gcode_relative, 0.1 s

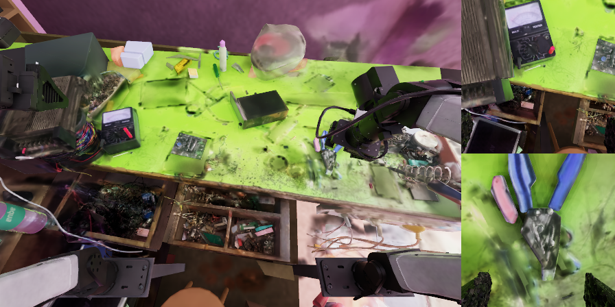R 305 -294 95, 23 -9 -97, -42 -91 -2, 69. L 271 353 304, 47 -1 -88, 0 -100 1, 94. Camera 30 16 544, 50 -1 -87, 0 -100 1

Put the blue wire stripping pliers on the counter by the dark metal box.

T1 G91 G1 X0.4 Y0.7 Z-2.5 A0.1 B0.0 C-0.3 S68.3
